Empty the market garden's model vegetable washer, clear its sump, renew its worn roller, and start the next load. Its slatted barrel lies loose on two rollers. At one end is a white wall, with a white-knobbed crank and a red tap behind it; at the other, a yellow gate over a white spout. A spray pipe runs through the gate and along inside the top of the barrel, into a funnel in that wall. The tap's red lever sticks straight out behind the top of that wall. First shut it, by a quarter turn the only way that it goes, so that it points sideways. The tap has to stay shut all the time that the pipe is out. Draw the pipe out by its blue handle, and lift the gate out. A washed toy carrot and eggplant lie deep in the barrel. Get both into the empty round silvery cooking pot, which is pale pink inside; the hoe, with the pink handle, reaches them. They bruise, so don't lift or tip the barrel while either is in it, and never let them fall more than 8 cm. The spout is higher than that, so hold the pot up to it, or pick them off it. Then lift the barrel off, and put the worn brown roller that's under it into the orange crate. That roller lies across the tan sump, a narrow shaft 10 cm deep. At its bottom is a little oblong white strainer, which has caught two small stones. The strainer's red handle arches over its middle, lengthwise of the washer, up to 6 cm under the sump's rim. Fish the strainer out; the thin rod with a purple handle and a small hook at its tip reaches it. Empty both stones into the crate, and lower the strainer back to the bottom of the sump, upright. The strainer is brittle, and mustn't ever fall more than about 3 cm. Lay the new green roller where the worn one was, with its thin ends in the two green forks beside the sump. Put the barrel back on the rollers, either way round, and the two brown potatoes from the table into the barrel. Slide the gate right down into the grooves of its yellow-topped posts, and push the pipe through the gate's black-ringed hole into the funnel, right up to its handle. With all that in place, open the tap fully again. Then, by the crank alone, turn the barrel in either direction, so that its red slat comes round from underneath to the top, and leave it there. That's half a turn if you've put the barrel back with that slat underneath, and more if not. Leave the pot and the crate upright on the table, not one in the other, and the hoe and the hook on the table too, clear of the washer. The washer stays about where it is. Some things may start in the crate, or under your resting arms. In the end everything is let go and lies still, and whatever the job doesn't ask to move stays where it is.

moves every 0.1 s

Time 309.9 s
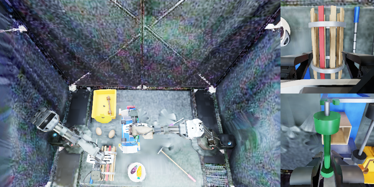C563 R495770320499594534400501495012 L448773270506599484600494498061

R498502495502499501490
R498502496
R499504497
R499502498
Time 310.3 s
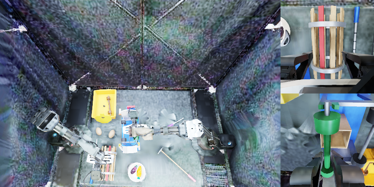C563 R495773319499594534400501494012 L448773270506599484600494498061

R500502498
R499503499
R500504499
R500502499
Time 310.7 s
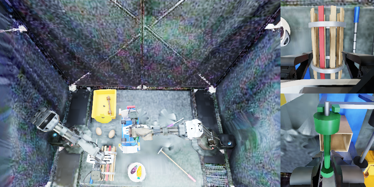C563 R495776319499594534400501494012 L448773270506599484600494498061

R499501499
R499502499
R499504500
R500503500
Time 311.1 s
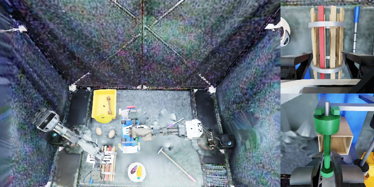C563 R494778319498594534400500494012 L448773270506599484600494498061

R501503500
R500502501
R500504501
R500500500500500500490
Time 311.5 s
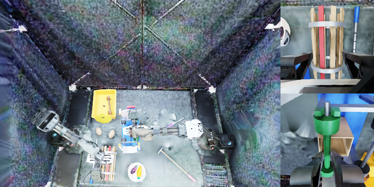C563 R494779319498594534400500494012 L448773270506599484600494498061

hold
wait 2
R500502500500500500519 L501509499
R500502500500500500519 L501518498
R500500500500500500515 L499526498
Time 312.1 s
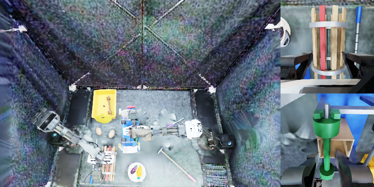C563 R494780319498594534400500494029 L449776269507598484600493498061

R501497501 L498528498
R501484501 L498525499
R500470500 L498524500
R501457501 L497516501
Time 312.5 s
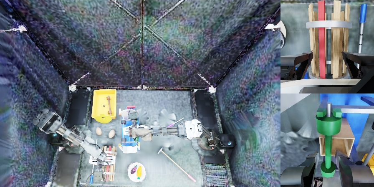C563 R495777319500594534400502494030 L449783269507598484600493498061

R502450501 L497509500
R502456501 L497505501
R512457501501498503500 L497503501
R524459501501496502500 L497503501
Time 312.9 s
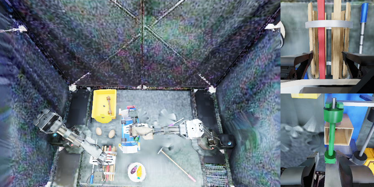C563 R498767319501594534400504492030 L449784269507598484600493498061

R528462500500496502500 L497503500
R534469500500495502500 L497503501
R539474501500495502500 L498503500
R541476501501494502500 L497503501
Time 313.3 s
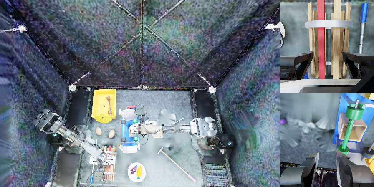C563 R509759319499594533401504486030 L449784269507598484600493498061

R529481501501496502500 L498503500
R530483501501495502500 L497503501
R534485501501494502500 L497503501
R540483500501493502500 L497502501
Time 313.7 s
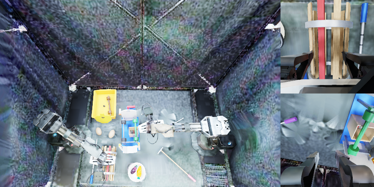C563 R521756319497594533402504480030 L449785269507598484600493498061

R529486500501496502500 L497502501
R528488500501496503500 L497502501
R529490500501495502500 L497502500
R529489499500495503500 L497502501
